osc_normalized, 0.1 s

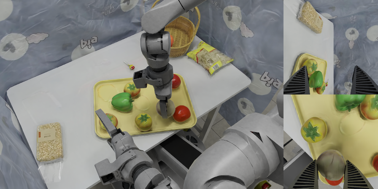R 361 -15 83, -10 -14 -99, 76 -64 1, 74. L 361 248 185, 93 -3 -38, 38 0 93, 119. Camera -46 379 906, 50 -34 -80, -56 -83 0

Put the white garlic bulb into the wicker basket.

[0.001, 0.004, 0.002, 0.000, 0.000, 0.000, -0.16, 0.000, 0.000, 0.000, 0.000, 0.000, 0.000, -0.98]
